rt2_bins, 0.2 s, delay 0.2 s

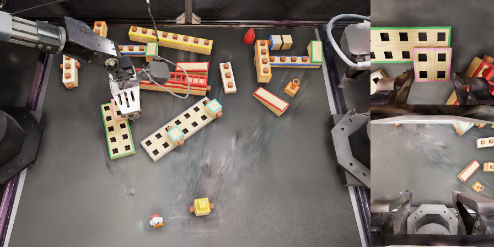R -4 -278 287, -1 31 -95, 100 2 -1, 54. L 115 153 28, 0 1 -100, 96 28 0, 62. Camera -254 2 729, 41 0 -91, 1 -100 0

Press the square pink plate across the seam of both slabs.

0 128 128 128 128 128 128 56 107 113 145 128 127 150 175
